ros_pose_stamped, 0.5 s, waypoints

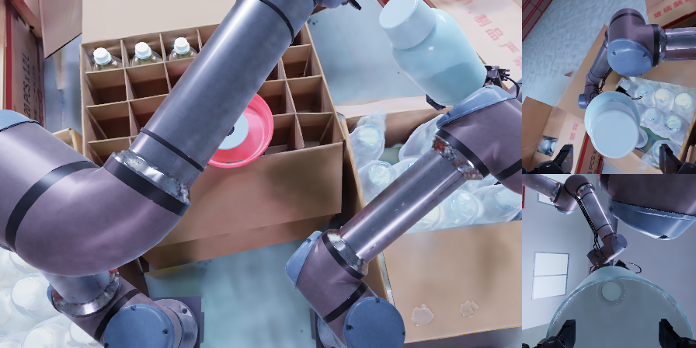R 510 -438 643, 10 72 68, -9 -68 73, 85. L 542 -214 854, -10 -72 -68, -51 63 -59, 88. Camera 36 -1 1291, 36 -2 -93, -3 -100 1
right_pose: {position: {x: 0.5102, y: -0.4381, z: 0.6434}, orientation: {x: 0.027, y: 0.397, z: 0.915, w: 0.062}}
right_gripper: {position: 0.0848}
left_pose: {position: {x: 0.5415, y: -0.2135, z: 0.8538}, orientation: {x: 0.224, y: -0.889, z: 0.370, w: 0.150}}
left_gripper: {position: 0.0876}

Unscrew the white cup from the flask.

right_pose: {position: {x: 0.5104, y: -0.4382, z: 0.6429}, orientation: {x: 0.030, y: 0.396, z: 0.916, w: 0.061}}
right_gripper: {position: 0.0876}
left_pose: {position: {x: 0.5386, y: -0.2299, z: 0.8370}, orientation: {x: 0.224, y: -0.889, z: 0.369, w: 0.149}}
